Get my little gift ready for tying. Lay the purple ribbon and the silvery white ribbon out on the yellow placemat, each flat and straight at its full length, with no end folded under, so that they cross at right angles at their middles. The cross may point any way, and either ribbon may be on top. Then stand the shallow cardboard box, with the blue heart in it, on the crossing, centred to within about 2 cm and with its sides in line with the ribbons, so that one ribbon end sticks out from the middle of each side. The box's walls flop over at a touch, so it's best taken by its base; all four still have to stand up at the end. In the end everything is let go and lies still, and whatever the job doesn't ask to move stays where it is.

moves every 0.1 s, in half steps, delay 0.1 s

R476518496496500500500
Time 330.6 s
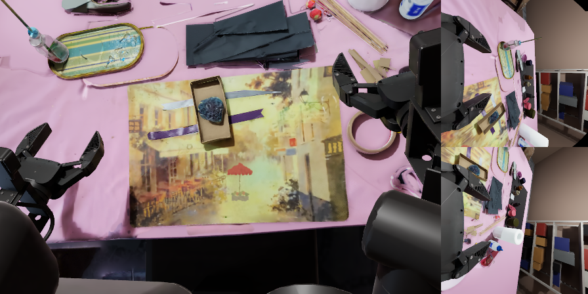C578 R536649309482558579598500522108e526636186 L399679287516554582598498482109e374612157

R451536492494500499500
R453530492
R451530490494500501495
R447538491492502499495e499494488
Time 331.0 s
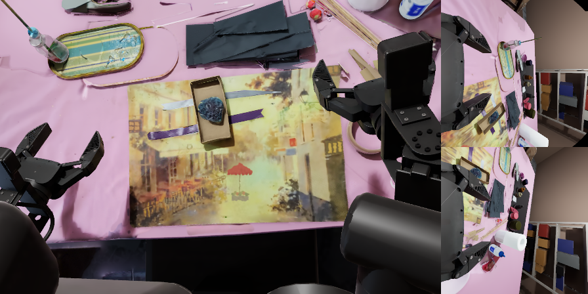C578 R529654309483560578598500522108e524636184 L399679287516554582598498482109e374612157

R433544490492498501500e499494486
R459528490494498501500
R457530490494498501500
R451538490494500499500
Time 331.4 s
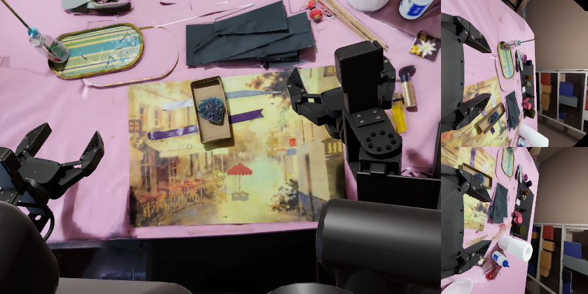C578 R519661307484564575598500521103e523636183 L399679287516554582598498482109e374612157

R435546488492500501500
R457530492494500501500e504498500
R455530492494498501494e510498501
R455538490492500497494
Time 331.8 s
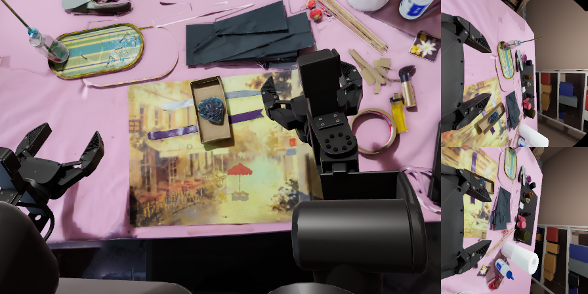C578 R510668306485567573598500520103e521636182 L399679287516554582598498482109e374612157

R435546488490498501495
R455526496
R457526496496500500500
R449534495496502498500e495504509
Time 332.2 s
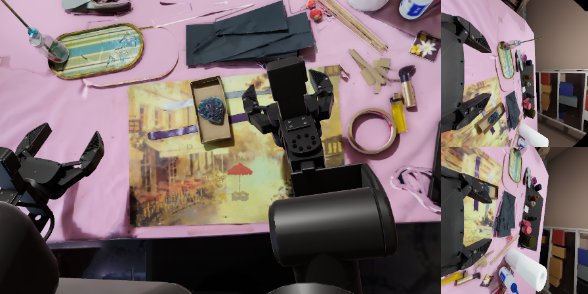C578 R500675304486571569598500521098e519637183 L399679287516554582598498482109e374612157

R433542490492500501500e495506511
R461528493
R457526496492498499495
R449536493486500497495
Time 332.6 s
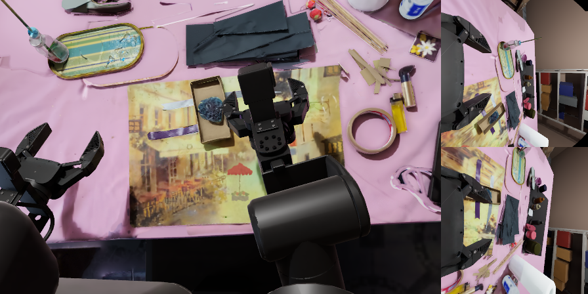C578 R491682302487574566598500520097e516638185 L399679287516554582598498482109e374612157

R437536494484500499500
R438534498482502498500
R437538496476502496500e459522574
R442530499478502498500e489520579
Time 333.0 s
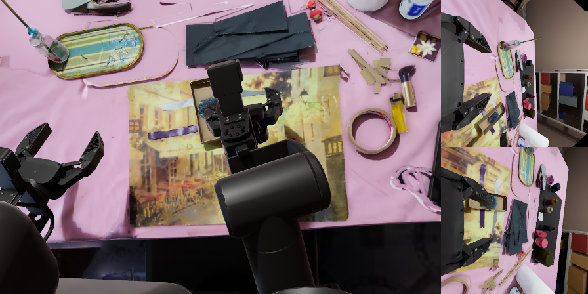C578 R482690300490582556598500519093e508641192 L399679287516554582598498482109e374612157

R456532504477504494500
R456534502477504494500
R458532500480502496500
R468524503486500497500
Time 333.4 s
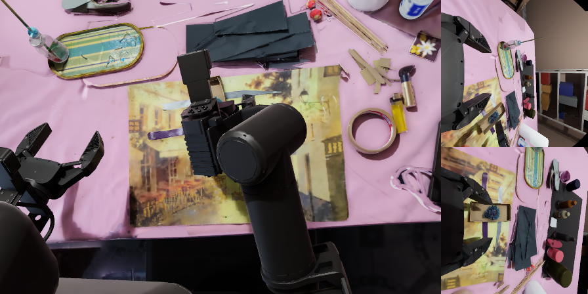C578 R470697298493591541599500516093e506645208 L399679287516554582598498482109e374612157

R474518500488500499495
R476516500490500499495
R480512502492500499496
R482508500494500499500
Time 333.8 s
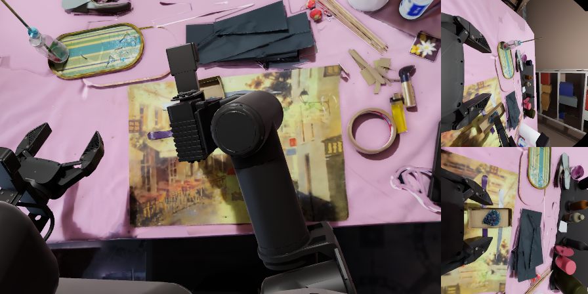C578 R465701298495594533599500516090e506645215 L399679287516554582598498482109e374612157

R486508501494500499500
R486508499e516498523
R488506501496500500500e520498522
R494508499496500496500
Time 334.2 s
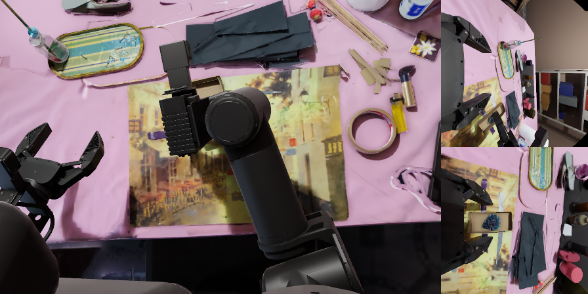C578 R461702297494595529599501515089e506645219 L399679287516554582598498482109e374612157

R492506501496500498500
R492502501e513498515
Re517498512
R504502502
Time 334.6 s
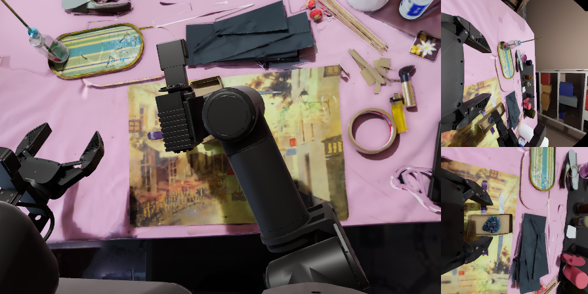C578 R460704297495596526599501515089e508645222 L399679287516554582598498482109e374612157

hold
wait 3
R502506500488498497500
R506512497476496496500
R505524506484498497500e574478582
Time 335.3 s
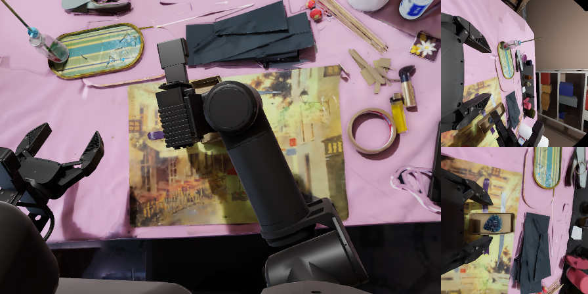C578 R461705296496597522599500517089e507644224 L399679287516554582598498482109e374612157

R523540512495498490500e557482551
R506526501
R504514502
R500512500
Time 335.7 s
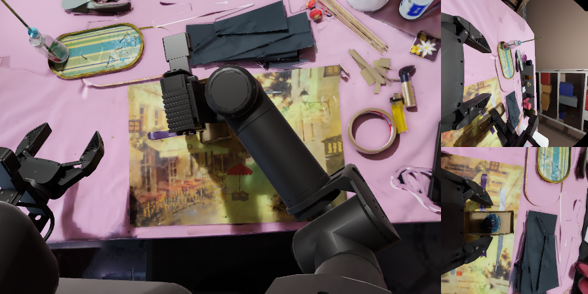C578 R461710297497599514599500517089e518641236 L399679287516554582598498482109e374612157

R502512500e530488519
R502508500e534486523
R508504503502498498468
R500500500500498500468
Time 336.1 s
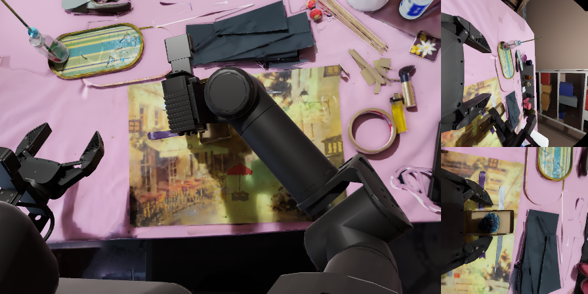C578 R461712297497599515599500517086e521640238 L399679287516554582598498482109e374612157

R500500500500498500474
R500500500500500500490
R502500500500500500490
R502500500500500500490
R502488500
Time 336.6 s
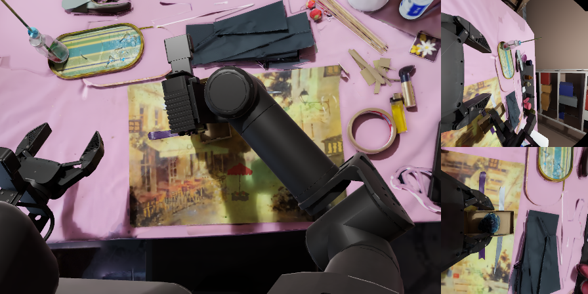C578 R461712297497599515598500517068e522639238 L399679287516554582598498482109e374612157

R502474500
R506470501
R510472501e532486517
R508484499e530486517
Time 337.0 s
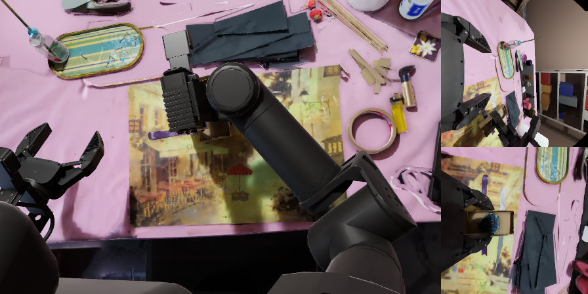C578 R462707296497599514599501517068e523639239 L399679287516554582598498482109e374612157

R507494505
hold
hold
hold
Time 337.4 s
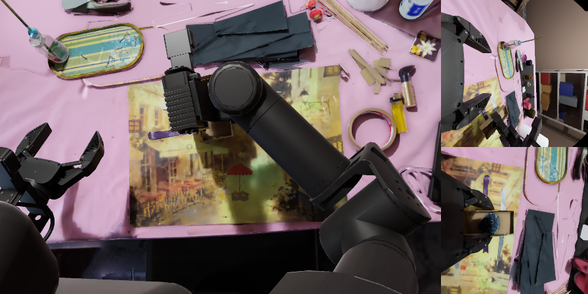C578 R463706297497599514598500517068e526638240 L399679287516554582598498482109e374612157

R524498500500502500490 L518510498495512507492
R550498495500504500490 L538522499489524513492
R572502493500506498490 L545518504489528511484
R573504489500506500490e567478484 L541514504491526511488e450524545
R568504492e565474488 L533510505493522511492e456522542
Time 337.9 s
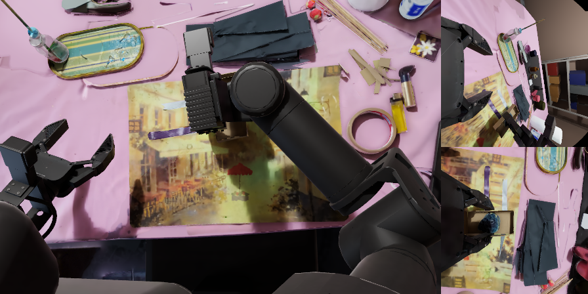C578 R473706296497599515599500514068e534636238 L406683286524562574594504467097e367616163

R572502493500504498490 L534512503493522509488
R570502492500506500490 L536514503491522509491
R570502492500506500490 L534512503491520511493
R569502490500506498490 L535510507493522511489
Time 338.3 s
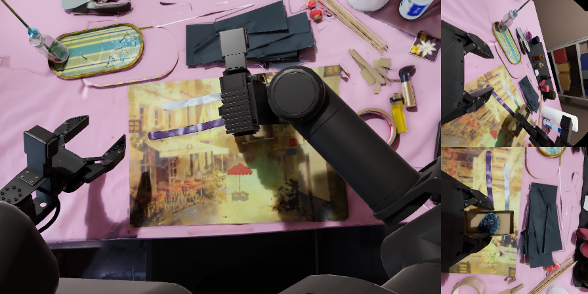C578 R485706295497599515599501512068e545631235 L411687286529569566588507454086e361620170

R572502491500506498490e553466483 L537512505493524509491
R570502492498506500490e551464485 L533512505493522509493
R572502491500506498490 L534516503491522511489
R572502491500506500490 L536516503491522511490
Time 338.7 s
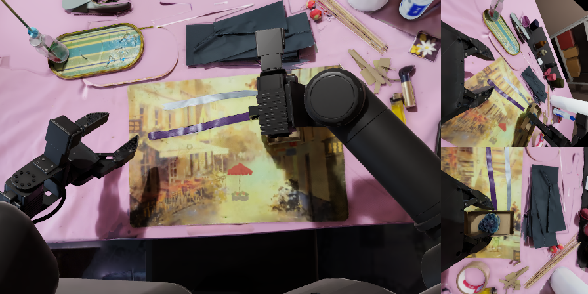C578 R501706294499599515600500507068e556624231 L419691286534576555578510438075e355626184

R567502490500506500490 L535514505493522511493
R568502494500506498490 L536518503489526513490
R564502492 L540522502487530515492
R542502494 L541516508487532515489
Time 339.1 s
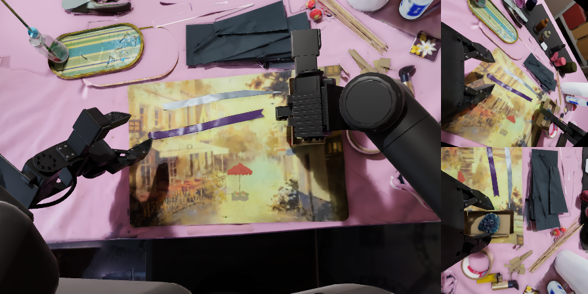C578 R514706293498599515600501503068e562618227 L426695285536584542565510425063e354631201

R518502496 L537516507487534515493
R500502496 L533514509489534515491
L531516507488532517493
L519508508493518511495
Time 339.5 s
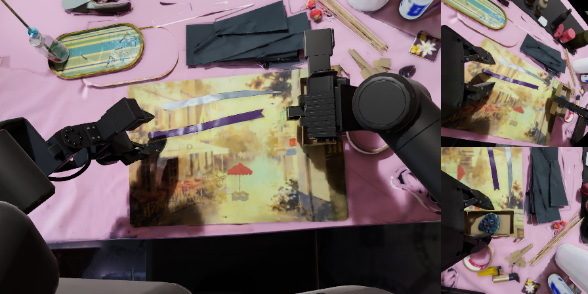C578 R518706293499599515600500502068e565616226 L434699284534591523544507411053e354633223

L519506510497516508493
L518514498491520511494
L518510502493520509500
L511504507497512506500
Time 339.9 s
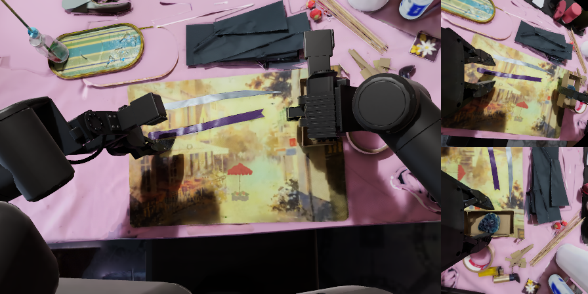C578 R518707292499599515600500503068e565616226 L438701285530594514531504405046e357632238

L508504503496510504495
L510506501496510504495
L510506503497510506500
L512506501495510507500
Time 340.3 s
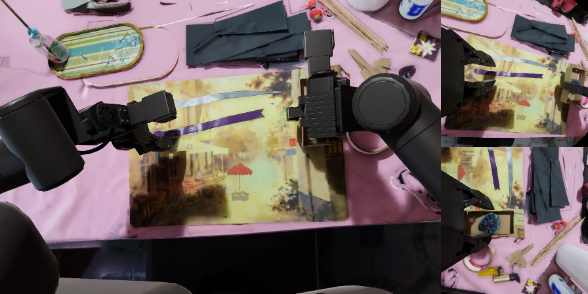C578 R518707292499599515600500503068e565616226 L440703285528596509524502403041e359630245

L510506501497510506500
L506506501496508504500
L504502502
L500500504
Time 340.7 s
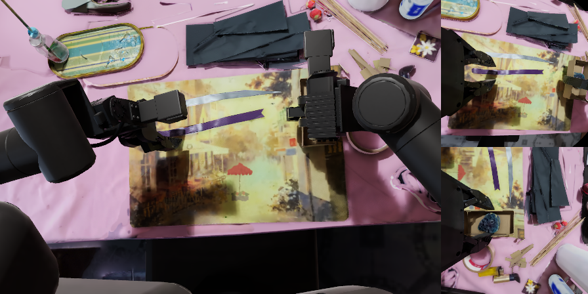C578 R518707292499599515600500503068e565616226 L442704285525597504518500402040e362629251

hold
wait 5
L500514500
L500526502
L498530500
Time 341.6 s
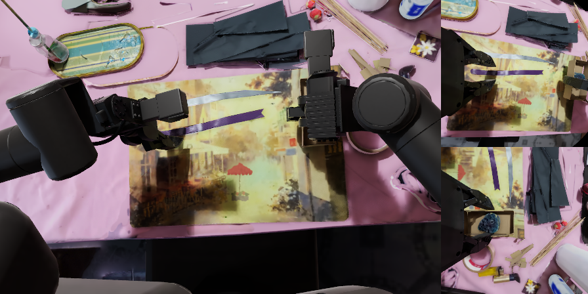C578 R518707292499599515600500503068e565616226 L442704285525597504517500402040e362629251

L500522498
L500516498
L502514500
L500512500
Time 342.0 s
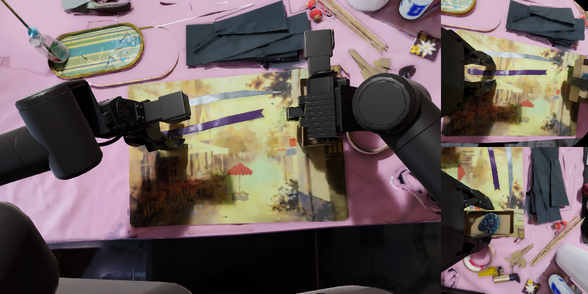C578 R518707292499599515600500503068e565616226 L442709285525597504517499402040e362629250

L502508498
L502504498502500500469
L502502500502500500469
L502500498500500500478
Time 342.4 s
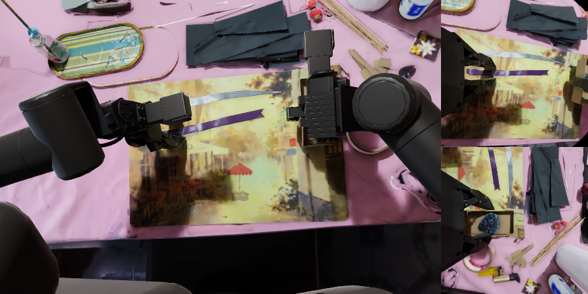C578 R518707292499599515600500503068e565616226 L442711286524597504518500402025e362630250

L500500498498500500492
L500500498500500500493
L500502498500500500493
L500492498
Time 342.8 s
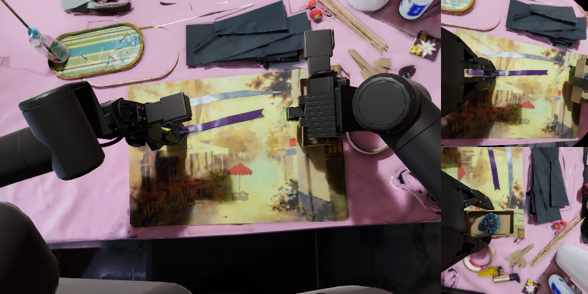C578 R518707292499599515600500503068e565616226 L442711285525597504517500402017e362630250

L500484500
L502486502
L501492506
L500496504
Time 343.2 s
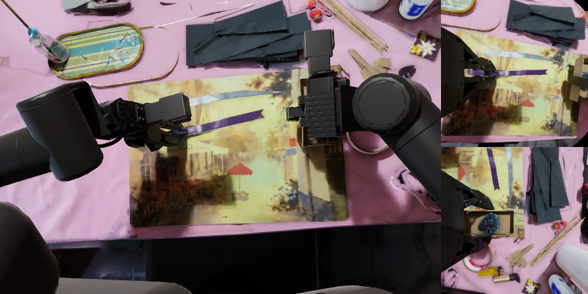C578 R518707292499599515600500503068e565616226 L442709285524597504517500402017e362630250

L500496504
L500496504
L500496504
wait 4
L516500497500514500490
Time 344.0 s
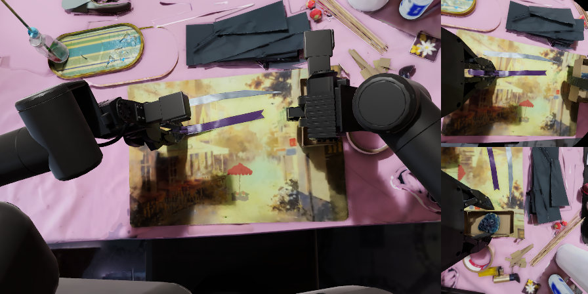C578 R518707292499599515600500503068e565616226 L442709285525597504517500402017e362629251

L534502495500528500490
L542502498502536500490
L542502498502538502490
L542504498502538502490
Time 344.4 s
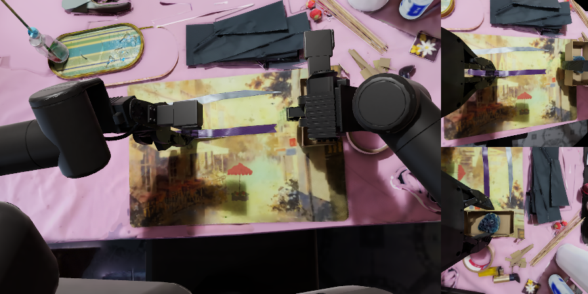C578 R518707292499599515600500503068e565616226 L449709284526597499497499400017e365625258

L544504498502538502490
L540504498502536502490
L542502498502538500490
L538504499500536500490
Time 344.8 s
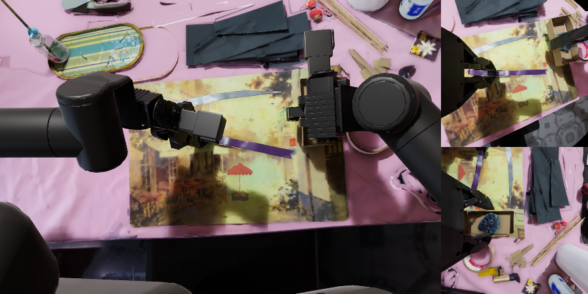C578 R518707292499599515600500503068e565616226 L457709282524597493474500403017e370621267

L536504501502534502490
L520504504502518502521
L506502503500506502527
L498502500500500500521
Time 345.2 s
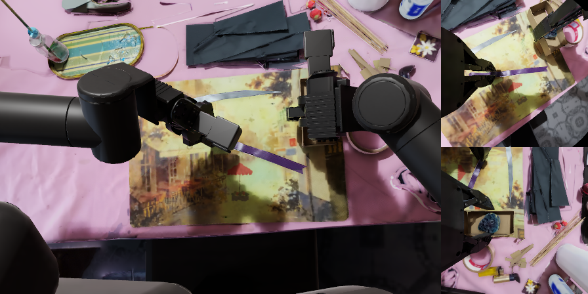C578 R518707292499599515600500503068e565616226 L465709282522597488454500411012e377617273

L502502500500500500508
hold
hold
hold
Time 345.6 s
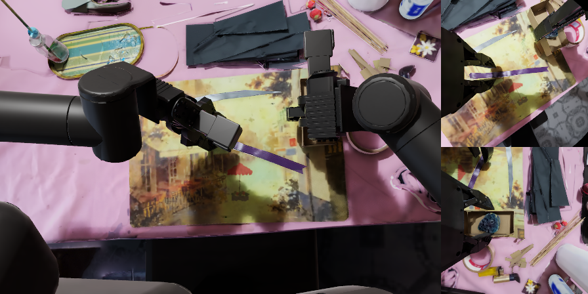C578 R518707292499599515600500503068e565616226 L464709282522597488454500411033e377616274

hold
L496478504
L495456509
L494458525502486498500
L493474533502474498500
